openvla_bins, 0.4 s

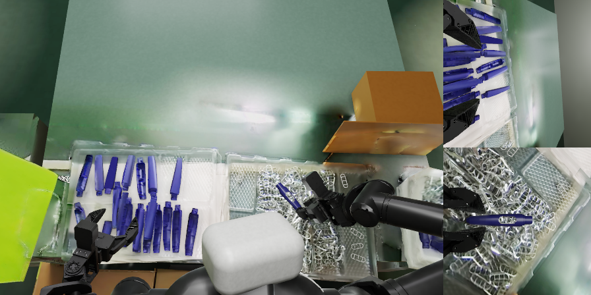R 287 211 1209, -22 13 97, 80 -55 25, 25. L -303 195 1033, 20 -51 84, 97 24 -9, 92. Camera 1257, 1 -40 -92

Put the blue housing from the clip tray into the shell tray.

107 106 145 129 131 135 161 128 128 128 128 128 128 255
